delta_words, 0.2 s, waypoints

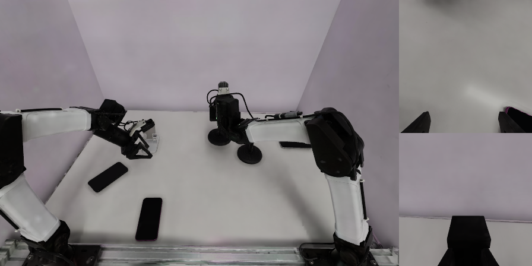R 92 428 675, 0 15 99, 100 -4 0, 25. L -194 526 502, 70 71 12, 38 -22 -90, 69. Camera 661, 0 66 75, 100 -1 0

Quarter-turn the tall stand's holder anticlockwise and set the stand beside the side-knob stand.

R left 1 down 22 away 5 ccw 1 close 12 L left 40 down 1 near 11 tipnear 3 ccw 4 tipleft 9 open 1
